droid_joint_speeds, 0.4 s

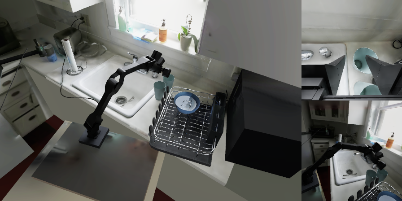R joints -30 134 128 -37 1 -9, 545 -313 165, 63 -37 -68, -41 -91 12, 52. Camera -546 -543 1000, 67 20 -71, 29 -96 0

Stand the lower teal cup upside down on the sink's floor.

[0.00, -0.16, -0.13, -0.03, 0.00, 0.00, 0.00]
